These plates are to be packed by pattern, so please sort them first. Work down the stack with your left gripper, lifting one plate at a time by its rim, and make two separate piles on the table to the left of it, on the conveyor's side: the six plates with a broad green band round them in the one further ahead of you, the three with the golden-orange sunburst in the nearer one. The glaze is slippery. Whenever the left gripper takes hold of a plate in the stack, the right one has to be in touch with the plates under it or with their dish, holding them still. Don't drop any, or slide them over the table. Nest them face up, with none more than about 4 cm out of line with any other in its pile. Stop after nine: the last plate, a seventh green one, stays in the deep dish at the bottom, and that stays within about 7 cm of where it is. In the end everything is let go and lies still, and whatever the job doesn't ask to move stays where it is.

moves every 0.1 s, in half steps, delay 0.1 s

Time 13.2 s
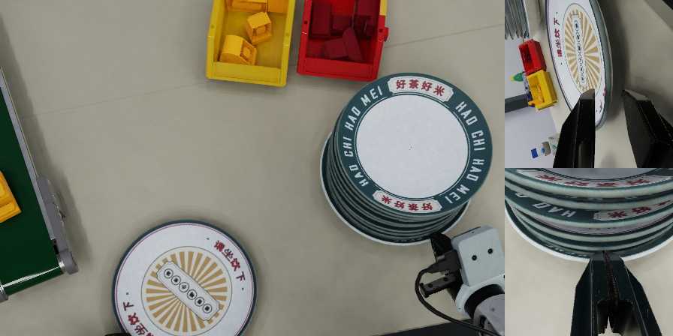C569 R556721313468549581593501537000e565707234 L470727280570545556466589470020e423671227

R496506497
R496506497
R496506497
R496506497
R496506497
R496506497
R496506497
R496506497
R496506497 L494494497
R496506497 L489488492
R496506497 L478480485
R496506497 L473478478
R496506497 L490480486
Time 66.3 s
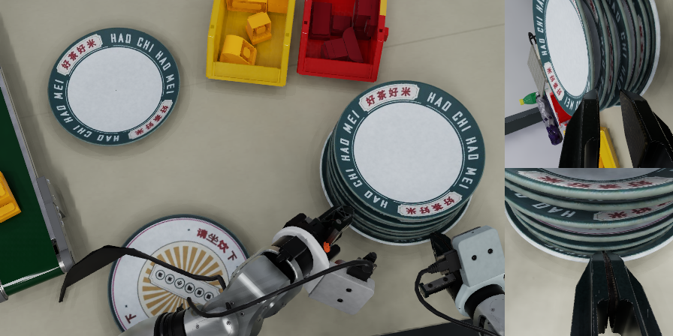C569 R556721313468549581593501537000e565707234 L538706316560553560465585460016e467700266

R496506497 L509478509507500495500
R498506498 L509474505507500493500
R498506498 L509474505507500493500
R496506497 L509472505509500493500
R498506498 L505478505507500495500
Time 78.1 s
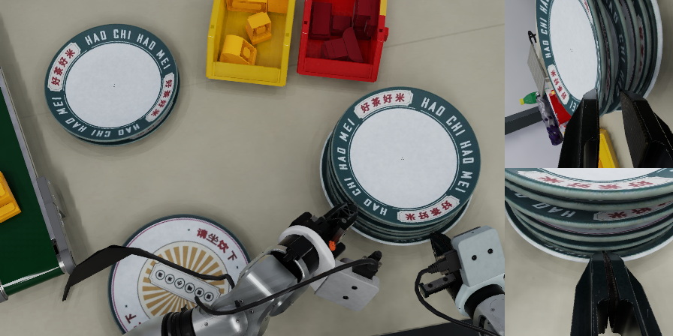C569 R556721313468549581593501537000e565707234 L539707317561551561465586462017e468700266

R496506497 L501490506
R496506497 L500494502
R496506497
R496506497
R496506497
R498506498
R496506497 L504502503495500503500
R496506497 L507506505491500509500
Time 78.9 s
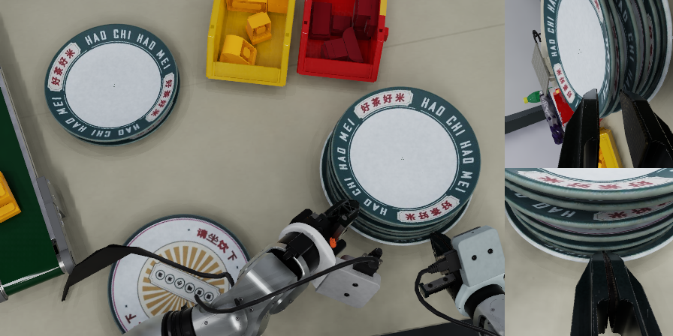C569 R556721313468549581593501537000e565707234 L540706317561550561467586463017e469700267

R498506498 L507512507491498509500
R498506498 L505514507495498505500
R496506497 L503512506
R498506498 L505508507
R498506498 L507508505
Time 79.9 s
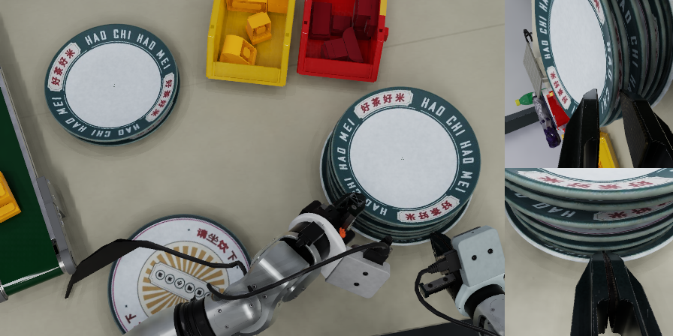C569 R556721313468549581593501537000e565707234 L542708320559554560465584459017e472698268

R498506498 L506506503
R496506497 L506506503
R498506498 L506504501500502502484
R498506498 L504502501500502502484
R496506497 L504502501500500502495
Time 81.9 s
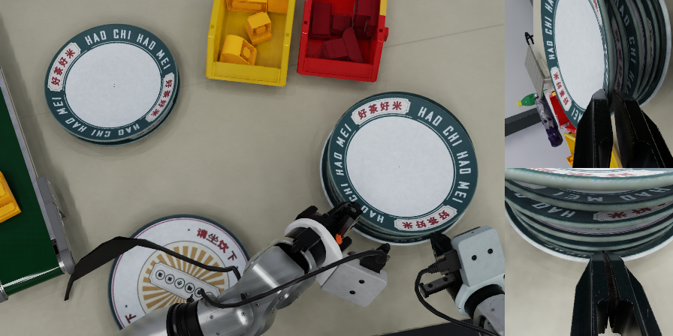C569 R556721313468549581593501537000e565707234 L540705317559555559463583459006e470698269

R498506498 L499484506507498495496
R498506498 L499488504
R496506497 L500494502
R498506498
R496506497
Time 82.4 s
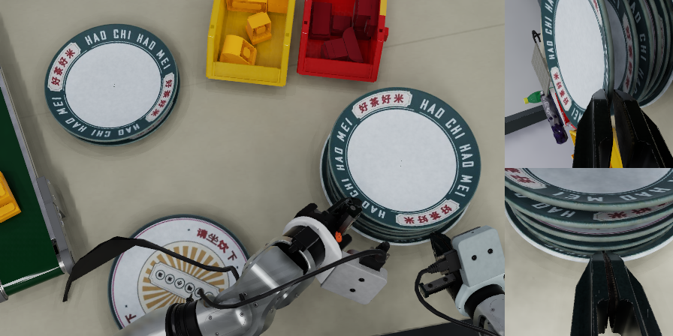C569 R556721313468549581593501537000e565707234 L540702318560552561466585461006e469698268

R498506498
R496506497
R496506497 L470490514500490498496
R496506497 L440480526503478496496
R496506497 L397484545503462496496
R496506497 L374492552501454496496
R498506498 L361498556500450498496
R498506498 L357500559500448498496
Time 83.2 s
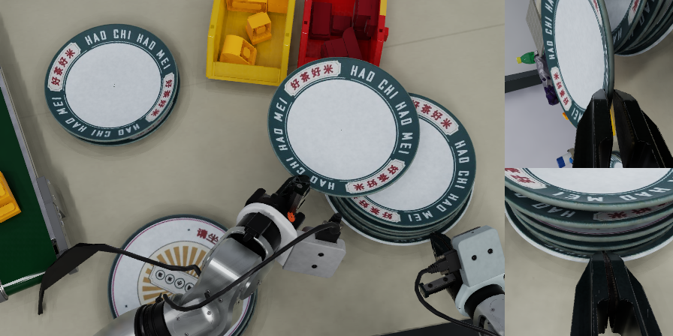C569 R556721313468549581593501537000e565707234 L517701329542550576479586455006e461698267

R498506498 L355500559500448498496
R498506498 L355502559498448498496
R498506498 L350508562498446498496
R498506498 L350510562500446498496
R498506498 L363528556500452498496
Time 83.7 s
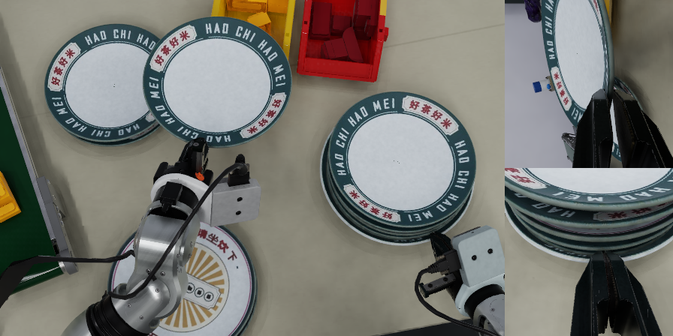C569 R556721313468549581593501537000e565707234 L488701342515550586497587450006e454698265

R498506498 L374544550498456498496
R496506497 L396560540498464500496
R496506497 L409566534498468500496
R498506498 L440564522500480500496
R498506498 L466556516500490502496
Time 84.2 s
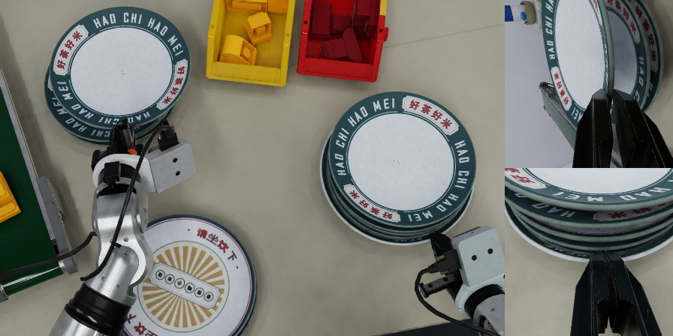C569 R556721313468549581593501537000e565707234 L461713352488550586514587452006e453699264

R496506497 L483544508
R498506498 L493536505
R498506498 L500520502500500500514
R496506497 L502508502500500500512
R498506498 L502506500498502500509
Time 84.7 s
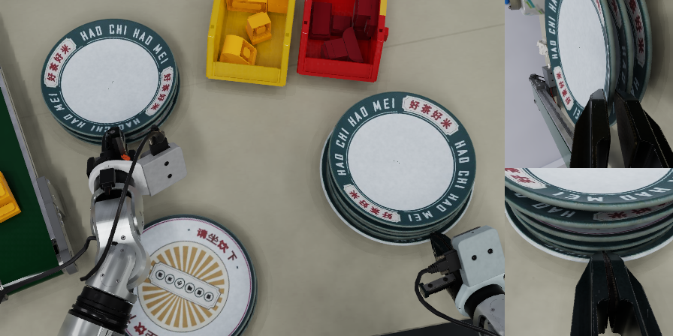C569 R556721313468549581593501537000e565707234 L458719354486548587515588454016e455700264

R496506497 L502508498
R496506497 L502508498
R496506497 L501508496494500501500
R496506497 L501508496
R496506497 L500508498
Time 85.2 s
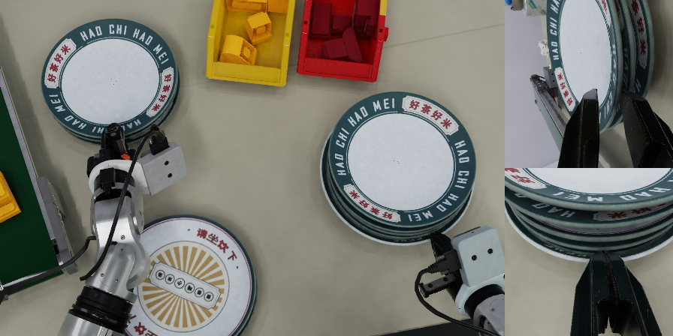C569 R556721313468549581593501537000e565707234 L459719354486548587515587454017e455700264

R498506498 L500506498
R498506498 L500506498
R496506497
R498506498
R498506498
R496506497
R498506498
R498506498
R496506497
R496506497
R498506498
R498506498 L502496488
R496506497 L503494476
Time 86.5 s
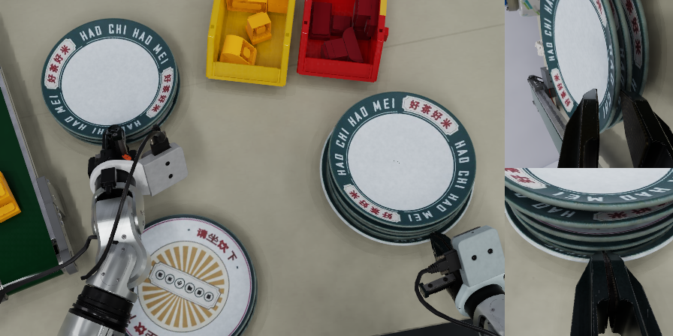C569 R556721313468549581593501537000e565707234 L459720353486550586514587452017e454701263

R498506498 L507486465
R498506498 L507476463504502503500
R496506497 L527474465504510503500
R498506498 L547476468504518503500
R496506497 L583474465504532503500
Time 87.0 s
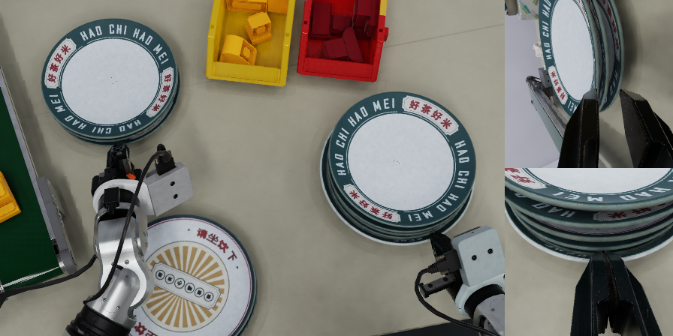C569 R556721313468549581593501537000e565707234 L465718345491551586512586451017e452703259

R496506497 L609474458504540503500
R498506498 L626474452503546505500
R498506498 L632474449501550504500
R496506497 L636476446502552502500
R498506498 L636474446502552502500
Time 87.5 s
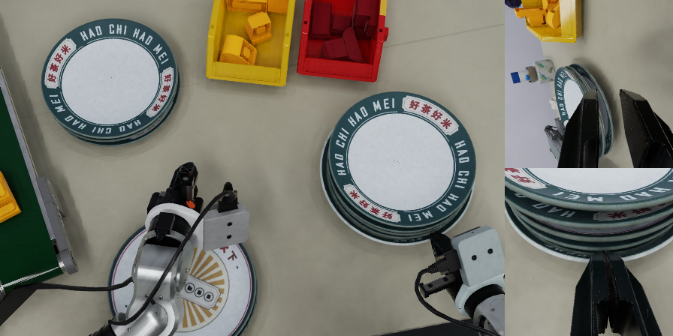C569 R556721313468549581593501537000e565707234 L493713334520551584494586449017e454704259

R496506497 L636474448504552503500
R496506497 L634474448504552503500
R496506497 L634478448502550502500
R496506497 L633482445500550502500
R498506498 L607490458500540502500
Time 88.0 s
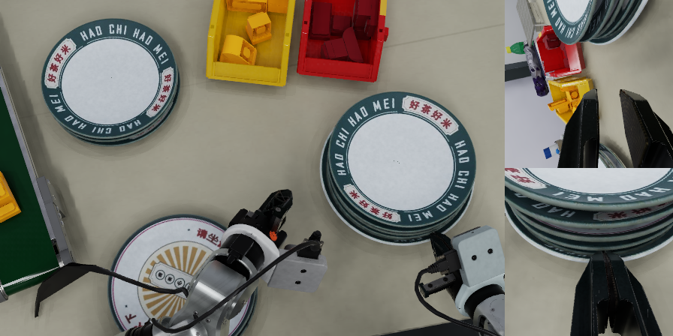C569 R556721313468549581593501537000e565707234 L526707320551549571474587458017e461703263

R498506498 L583498471500532502500
R496506497 L558508492500518502500
R498506498 L543516508500510500500
R498506498 L520514513
R496506497 L507508509
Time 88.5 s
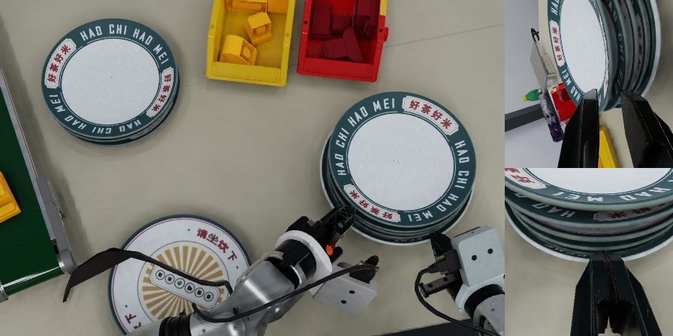C569 R556721313468549581593501537000e565707234 L539709316560550562466586462017e467701266

R498506498 L501500504
R496506497 L501498504
R498506498 L502498502
R496506497 L502496502
R496506497 L502496502
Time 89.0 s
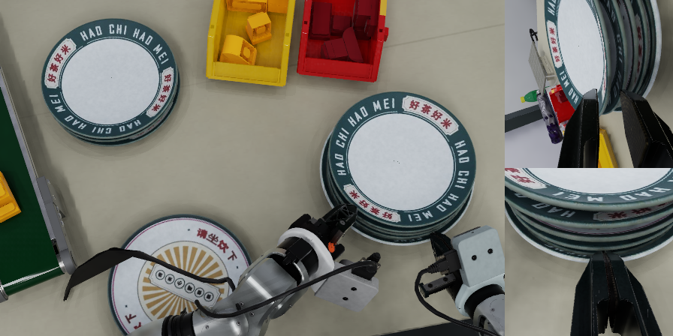C569 R556721313468549581593501537000e565707234 L539709317560550562467586462017e468701266

R498506498
R496506497
R496506497
R498506498
R498506498
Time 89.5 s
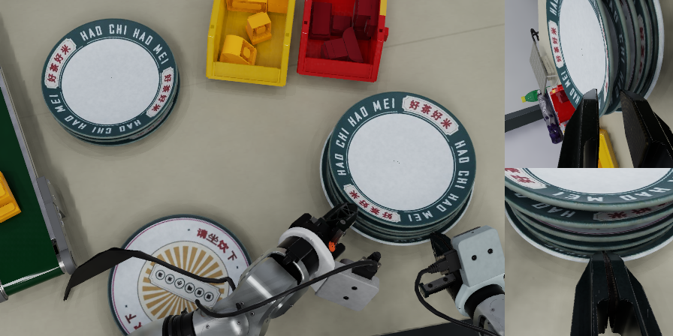C569 R556721313468549581593501537000e565707234 L539708317560550562467587462017e468701266

R496506497
R498506498 L503506505502500498500
R498506498 L507512509505500497500
R496506497 L509514509
R498506498 L507514505
R498506498 L508512501
R498506498 L506510501
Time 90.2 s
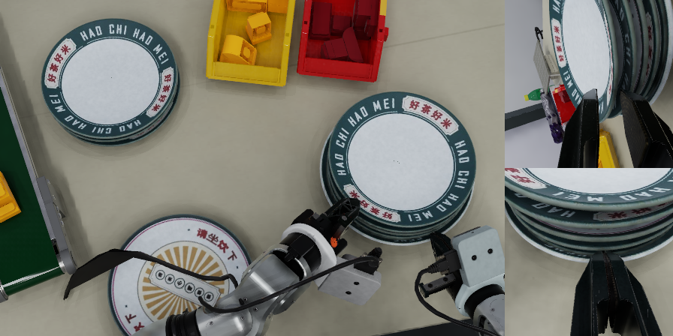C569 R556721313468549581593501537000e565707234 L541710319561547564469588464017e469701266

R498506498 L506510503
R498506498 L506508503
R498506498 L508508503
R498506498 L508506503
R498506498 L508508503
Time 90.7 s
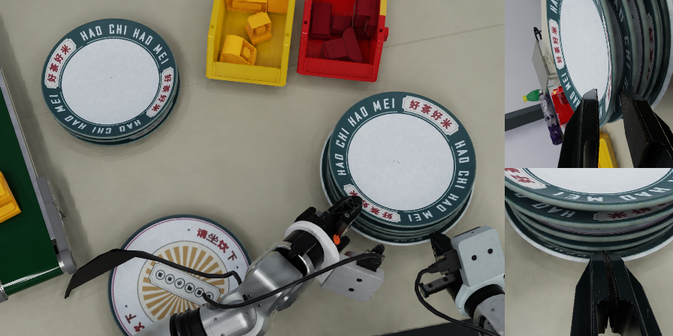C569 R556721313468549581593501537000e565707234 L541711320561547564469588464017e470701266

R498506498 L508508503
R498506498 L508508503
R498506498 L508506501
R498506498 L506506501
R498506498 L506506501
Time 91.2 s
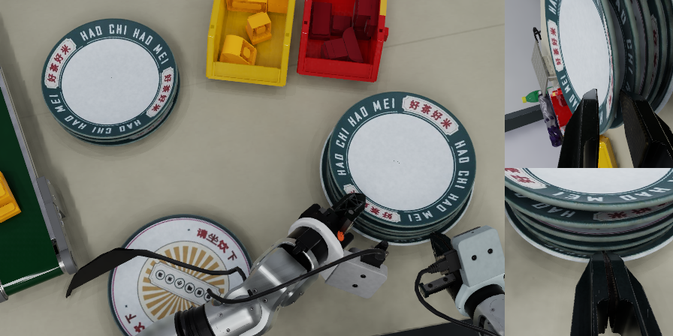C569 R556721313468549581593501537000e565707234 L543712322561547564469588464017e471701266

R498506498 L504506501500502500484
R498506498 L504504499500502500484
R498506498 L503500496500502500494
R498506498 L502498498502500500495
R498506498 L502498498502500500495
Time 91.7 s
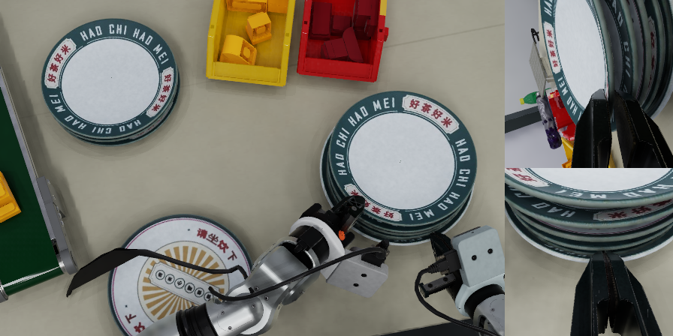C569 R556721313468549581593501537000e565707234 L543713322561548563469588463007e472701266

R498506498 L499484494
R496506497 L495472491
R498506498 L490460486
R498506498 L486452486
R496506497 L489456490506500497495
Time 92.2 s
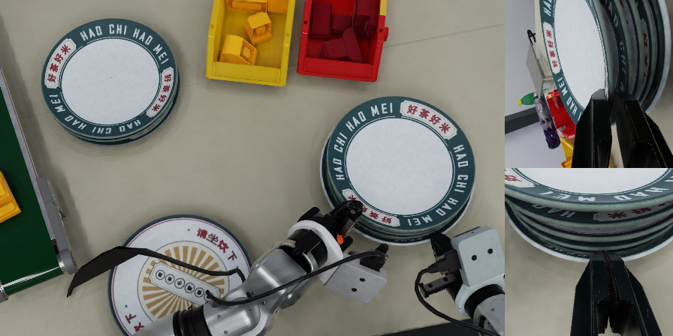C569 R556721313468549581593501537000e565707234 L541710319561551561467586461007e470700266

R498506498 L494464497506500497495
R498506498 L498474502505500497495
R498506498 L497480506505498497495
R498506498 L499482506505498497495
R498506498 L499484504506500497495
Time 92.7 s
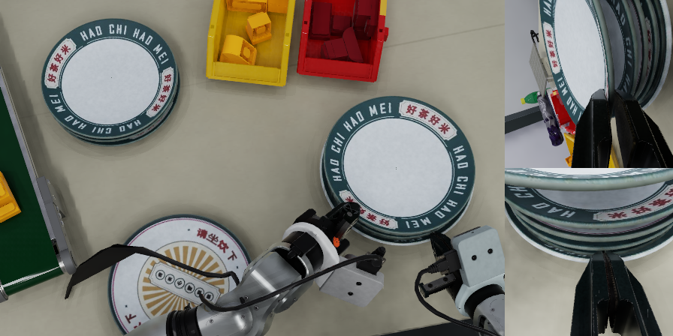C569 R556721313468549581593501537000e565707234 L541708318561551561467586461007e469700267

R498506498 L501484504506500497495
R498506498 L501484504506500497495
R498506498 L501486504
R498506498 L501488504
R498506498 L502494502
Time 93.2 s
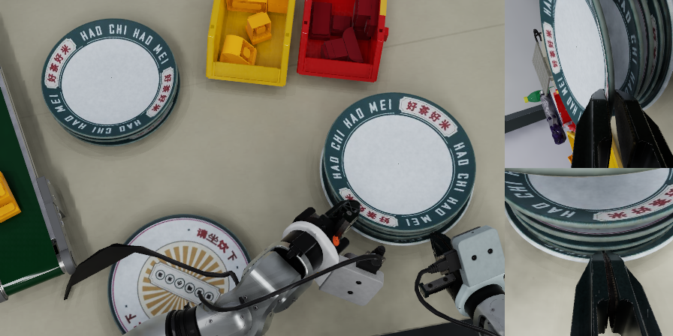C569 R556721313468549581593501537000e565707234 L541706318561549562468587463007e469700267

R498506498
R498506498
R498506498
R498506498
R498506498 L468498512498490500495
R498506498 L438496526498480502495
R498506498 L393494542500464502495
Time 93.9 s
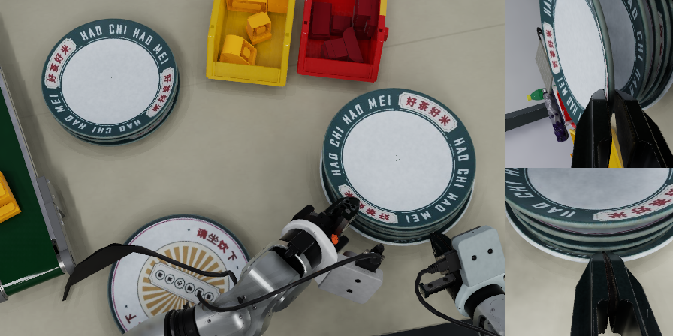C569 R556721313468549581593501537000e565707234 L536705321558548565470588463007e467700267

R498506498 L370494551498456502495
R498506498 L355492557500450502495
R498506498 L353490559500450500495
R498506498 L355490557500450500495
R498506498 L351492559500450502495
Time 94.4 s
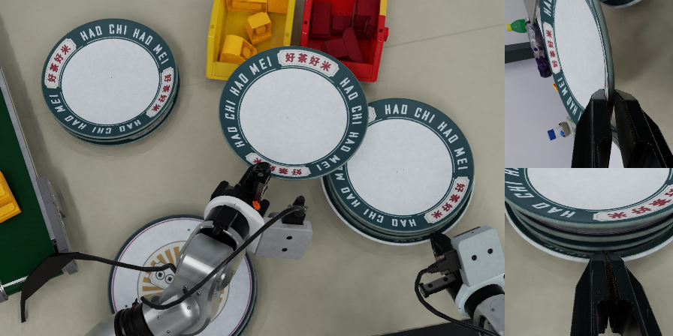C569 R556721313468549581593501537000e565707234 L506703335532549581483587454007e457699265

R498506498 L347494560500448502495
R498506498 L343496559500448502495
R498506498 L353506557502452502495
R498506498 L364520552500456502495
R496506497 L385538545498462502495
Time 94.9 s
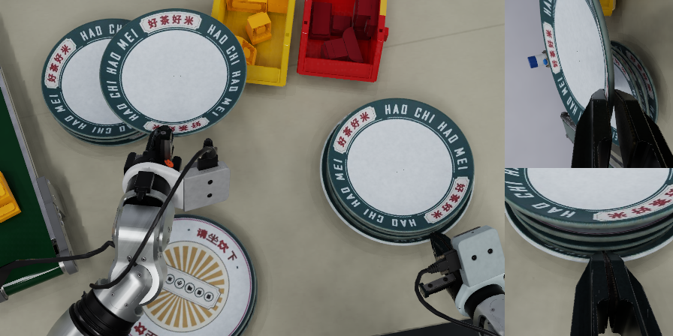C569 R556721313468549581593501537000e565707234 L474705348501549587499587451007e452697264

R498506498 L398546539500466502495
R498506498 L428546527500478502495
R496506497 L455544516500488502495
R498506498 L477538507
R496506497 L486538502
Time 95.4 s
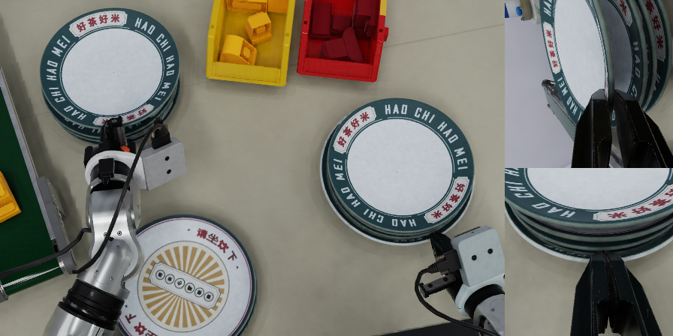C569 R556721313468549581593501537000e565707234 L459715354488549586506587451007e452697265

R496506497 L490522499500498502514
R496506497 L492508501500498502511
R498506498 L494508497496498501507
R496506497 L495512495494498501500
R496506497 L491514495494498501500
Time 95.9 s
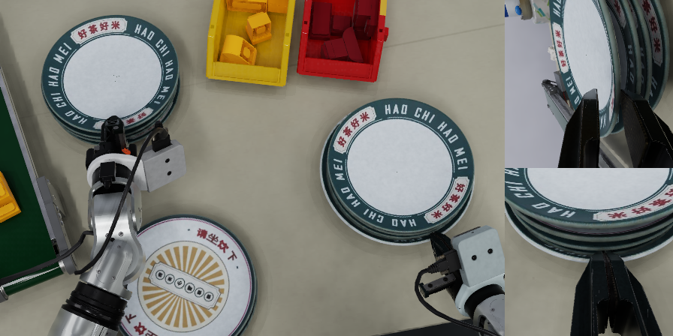C569 R556721313468549581593501537000e565707234 L459716355487546588506589454017e453698265

R496506497 L491512495494498501500
R498506498 L493512495494500501500
R498506498 L497510495
R496506497 L499508496
R498506498 L500506498
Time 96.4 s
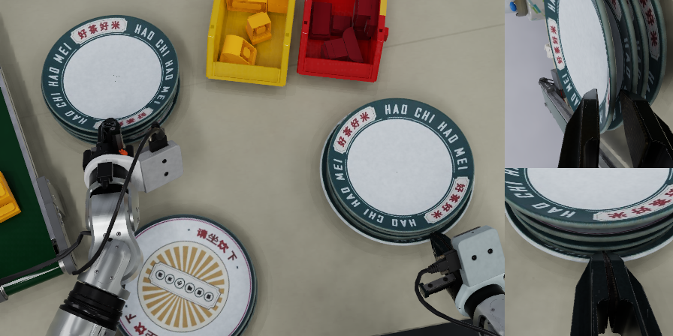C569 R556721313468549581593501537000e565707234 L458717354486548587506588452017e453698264

R498506498
R496506497
R498506498
R498506498
R498506498
R496506497
R498506498
R498506498
R496506497
R498506498 L501494490
R496506497 L502488482
R496506497 L508480469
R496506497 L513472463
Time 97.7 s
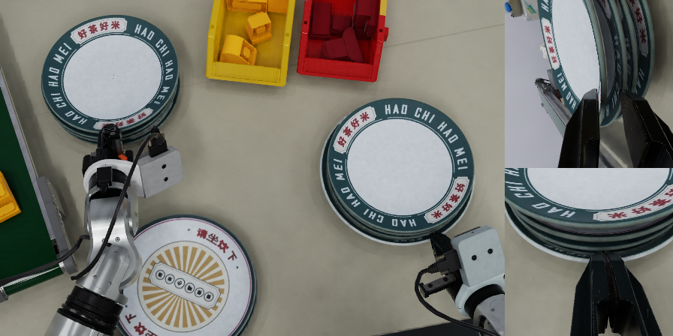C569 R556721313468549581593501537000e565707234 L458717351487550586506587450017e451699263

R496506497 L533474464504508501500
R498506498 L550476470504516501500
R498506498 L587480465504530499500
R498506498 L613482459504538499500
R498506498 L634482451502546498500
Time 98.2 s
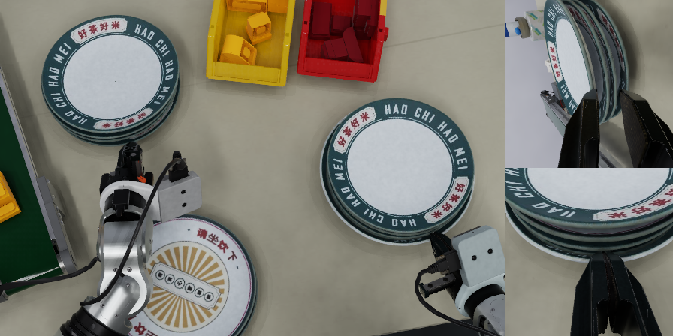C569 R556721313468549581593501537000e565707234 L472715342500550587499587450017e450702259

R496506497 L640482448502548498500
R498506498 L643486445502550498500
R496506497 L643488443502550498500
R496506497 L641488444500550498500
R496506497 L641486444500550498500
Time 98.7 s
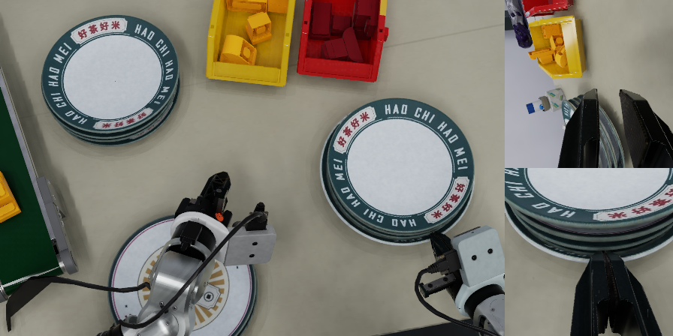C569 R556721313468549581593501537000e565707234 L501713331529550582484586452017e454704259

R496506497 L641486444500550498500
R498506498 L641490442498550498500
R498506498 L613494455500540500500
R496506497 L593500466500532500500
R496506497 L564508488500520500500
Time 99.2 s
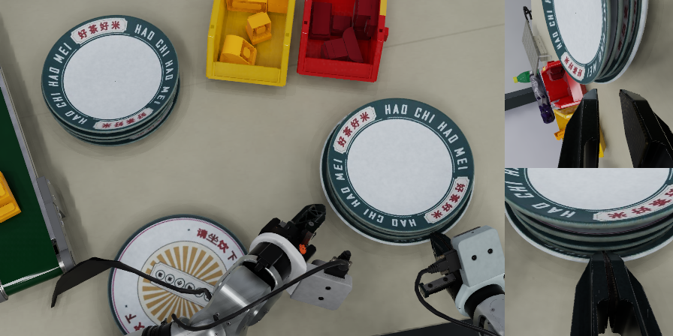C569 R556721313468549581593501537000e565707234 L533711317557550565469587461017e463703263

R496506497 L550514505498512498500
R496506497 L527510510
R496506497 L516502504
R498506498 L506496501
R498506498 L506492499
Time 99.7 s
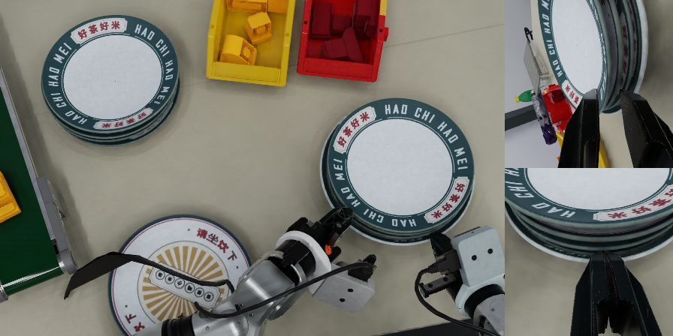C569 R556721313468549581593501537000e565707234 L539713317560551562467586461017e467702265

R496506497 L506492499
R498506498 L506492499
R496506497 L504494499
R496506497 L502494500
R496506497 L502496500
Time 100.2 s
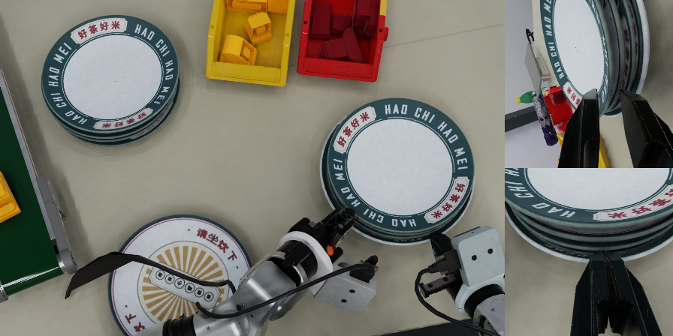C569 R556721313468549581593501537000e565707234 L539712317561550562467587462017e468702265

R498506498
R498506498
R498506498
R496506497
R496506497 L504504503495500505500
R498506498 L507510505490500511500
R496506497 L507514507490498511500
R496506497 L501518508493498507500
R498506498 L499516508
R498506498 L501512506
